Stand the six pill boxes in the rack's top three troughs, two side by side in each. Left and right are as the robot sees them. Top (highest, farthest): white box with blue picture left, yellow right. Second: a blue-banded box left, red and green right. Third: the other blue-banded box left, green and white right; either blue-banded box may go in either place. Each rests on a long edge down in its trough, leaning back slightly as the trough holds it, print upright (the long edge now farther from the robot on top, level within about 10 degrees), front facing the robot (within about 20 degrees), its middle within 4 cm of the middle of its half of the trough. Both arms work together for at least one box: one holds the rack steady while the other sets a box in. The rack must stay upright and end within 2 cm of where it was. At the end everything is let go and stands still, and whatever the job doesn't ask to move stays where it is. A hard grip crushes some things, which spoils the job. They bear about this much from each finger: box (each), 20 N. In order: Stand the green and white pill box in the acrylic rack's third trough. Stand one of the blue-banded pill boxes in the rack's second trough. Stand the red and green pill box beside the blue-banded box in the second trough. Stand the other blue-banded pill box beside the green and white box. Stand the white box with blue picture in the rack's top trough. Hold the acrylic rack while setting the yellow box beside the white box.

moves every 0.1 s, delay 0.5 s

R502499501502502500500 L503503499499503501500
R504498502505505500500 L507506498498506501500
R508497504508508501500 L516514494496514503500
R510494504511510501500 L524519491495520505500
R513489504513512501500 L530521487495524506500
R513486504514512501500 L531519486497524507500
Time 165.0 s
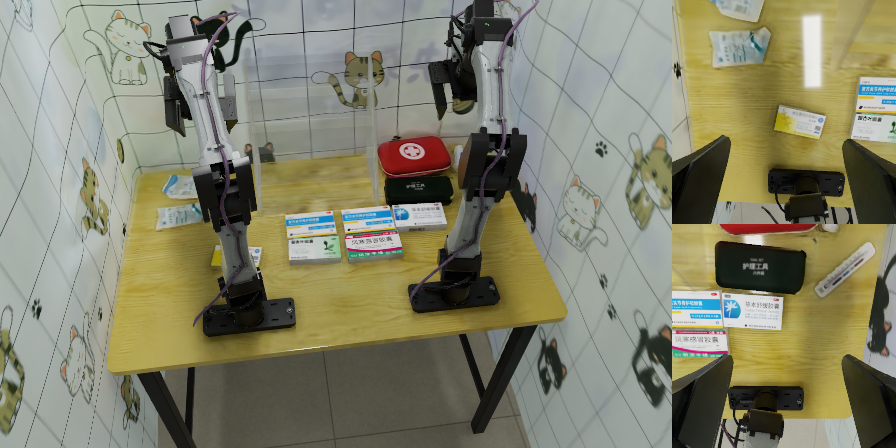C548 R566689509493588546599499517087 L429686488489586550599504515087

R510488504512510501500 L524513489499519506500
R509490504510509501500 L523515490499519506500
R508491505510509501500 L523518490499519507500
R508492504509508501500 L520517490499517507500
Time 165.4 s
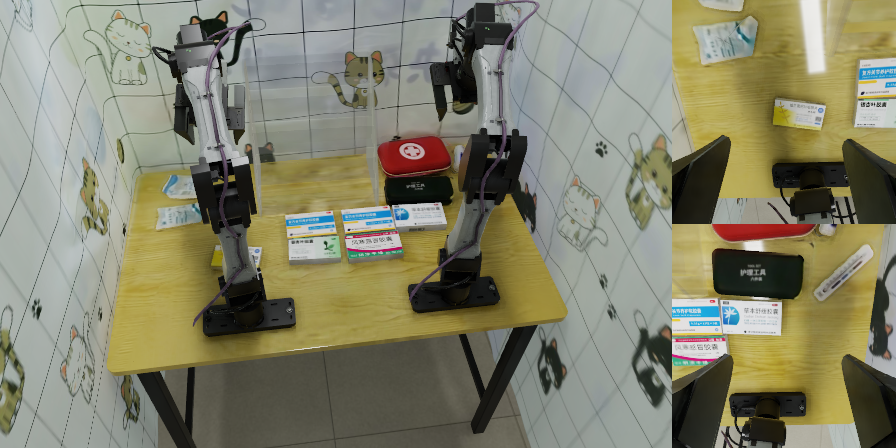C548 R568691510495587549599499513087 L435693487494589544600505502087

R508491502509508500500 L521517489498517507500
R509489503510509500500 L522517490499518507500
R508489502509508500500 L519515491499516506500
R509490502509508501500 L520517490498517506500
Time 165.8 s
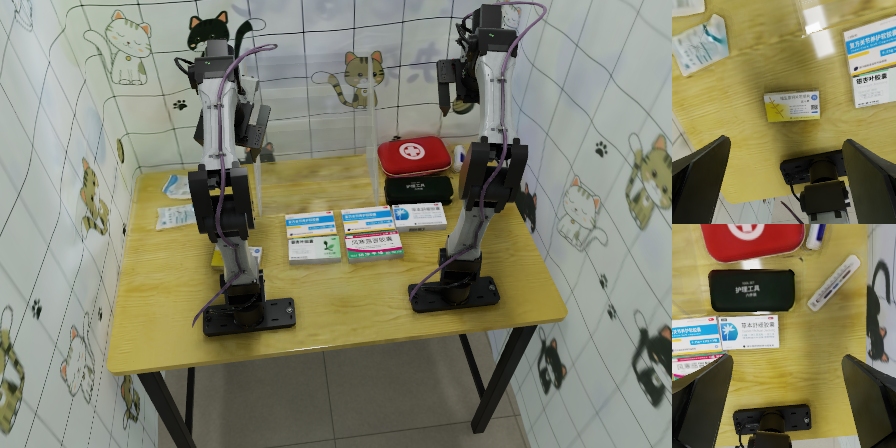C548 R570689511498582557600499505087 L445700483501591540598507480087

R509490502510509501500 L521519490498517507500
R508491502509508501500 L519517490498516506500
R507490502508507501500 L520518489498517506500
R507490502508506500500 L521519490498517506500
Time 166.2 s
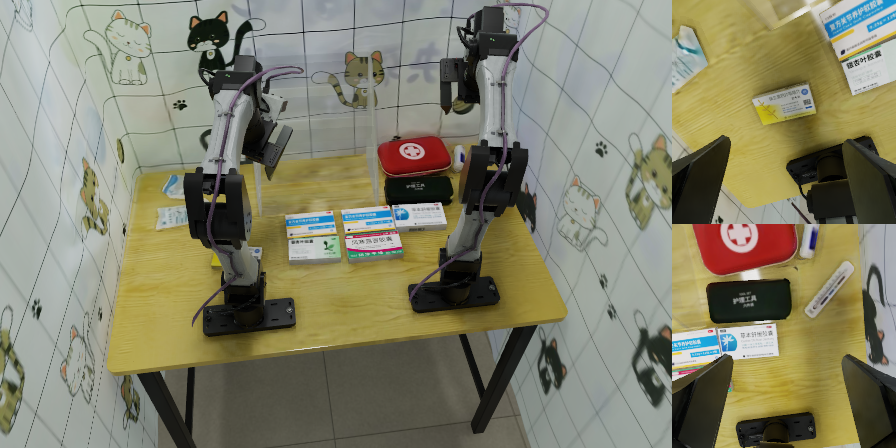C548 R571689512501579561600499500087 L454708480505594535591510461087

R506492501507506500500 L518517490498516506500
R505492500506505500500 L520519490498517506500
R504491500506504500500 L521521490497518506500
R503491500505503500500 L519520491497516506500
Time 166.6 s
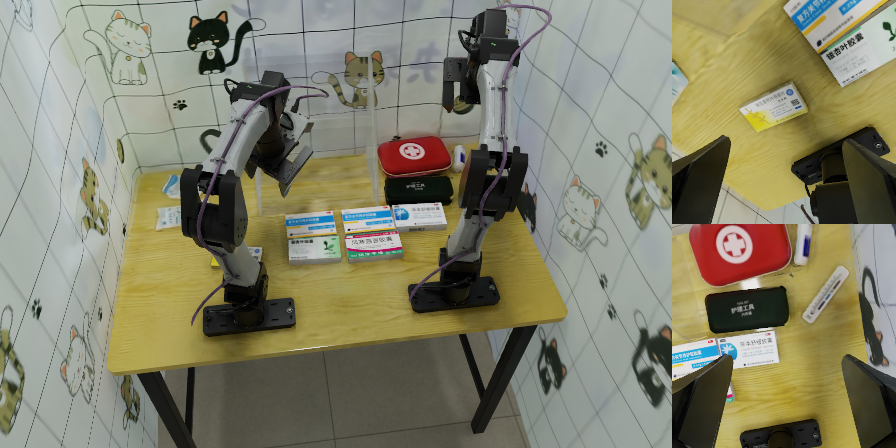C548 R573688512504577564600500495087 L462715477507595529582511444087

R503492499505503500500 L520522491496517506500
R503493499504503500500 L522525491495517507500
R502496500503502500500 L519523491496516506500
L520525491495517507500
